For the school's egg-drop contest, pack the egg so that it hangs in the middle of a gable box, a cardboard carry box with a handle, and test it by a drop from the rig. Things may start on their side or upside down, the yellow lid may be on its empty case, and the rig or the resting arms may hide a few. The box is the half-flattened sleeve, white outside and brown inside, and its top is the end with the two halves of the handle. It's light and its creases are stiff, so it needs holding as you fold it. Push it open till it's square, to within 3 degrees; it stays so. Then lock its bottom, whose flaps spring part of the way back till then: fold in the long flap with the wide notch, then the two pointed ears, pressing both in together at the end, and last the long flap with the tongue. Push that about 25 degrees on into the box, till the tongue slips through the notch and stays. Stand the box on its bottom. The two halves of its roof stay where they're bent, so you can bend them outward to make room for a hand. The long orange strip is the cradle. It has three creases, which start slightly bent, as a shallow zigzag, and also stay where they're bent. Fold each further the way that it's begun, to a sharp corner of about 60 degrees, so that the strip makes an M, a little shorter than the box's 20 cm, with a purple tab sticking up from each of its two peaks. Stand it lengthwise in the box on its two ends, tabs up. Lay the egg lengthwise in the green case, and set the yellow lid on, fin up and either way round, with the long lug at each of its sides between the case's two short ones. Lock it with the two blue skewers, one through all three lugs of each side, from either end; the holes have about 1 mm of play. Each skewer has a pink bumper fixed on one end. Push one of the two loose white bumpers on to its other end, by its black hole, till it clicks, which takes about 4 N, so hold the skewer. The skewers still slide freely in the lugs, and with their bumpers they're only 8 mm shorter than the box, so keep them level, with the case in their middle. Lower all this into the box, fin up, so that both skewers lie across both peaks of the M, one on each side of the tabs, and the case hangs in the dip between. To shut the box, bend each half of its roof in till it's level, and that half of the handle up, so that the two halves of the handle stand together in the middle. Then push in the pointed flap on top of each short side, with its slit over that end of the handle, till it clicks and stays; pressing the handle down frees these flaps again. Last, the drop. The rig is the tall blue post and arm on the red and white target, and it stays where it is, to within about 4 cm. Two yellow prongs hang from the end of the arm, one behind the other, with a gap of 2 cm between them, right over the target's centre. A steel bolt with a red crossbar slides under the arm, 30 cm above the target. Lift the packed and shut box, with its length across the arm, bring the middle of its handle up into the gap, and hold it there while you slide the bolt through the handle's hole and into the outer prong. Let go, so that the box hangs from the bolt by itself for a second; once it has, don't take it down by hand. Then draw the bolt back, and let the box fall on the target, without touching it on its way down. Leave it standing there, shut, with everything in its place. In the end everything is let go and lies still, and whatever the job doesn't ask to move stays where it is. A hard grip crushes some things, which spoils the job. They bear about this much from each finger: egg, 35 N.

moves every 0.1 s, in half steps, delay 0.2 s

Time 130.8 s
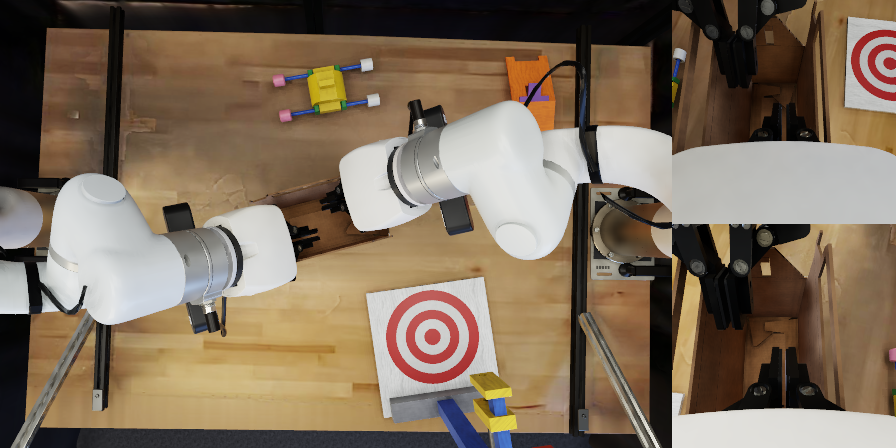C588 R501664261440579486475499597002e632575251 L495664248560579515525499403004e363575252

R488504539 L512504459
R490504535 L510506465
R492504533 L508506469
R495502518 L505502482
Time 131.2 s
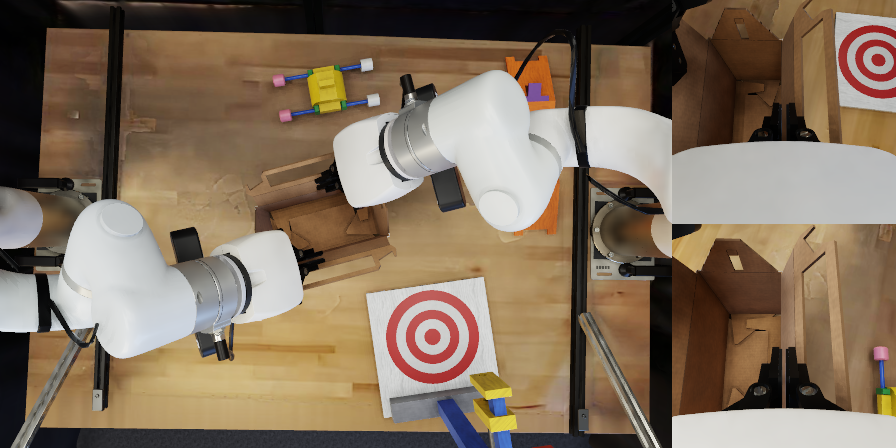C588 R499666269440579485475499597002e629576253 L496666239560579515525500403004e367574251

R498500504 L502500494
R500500498
hold
hold
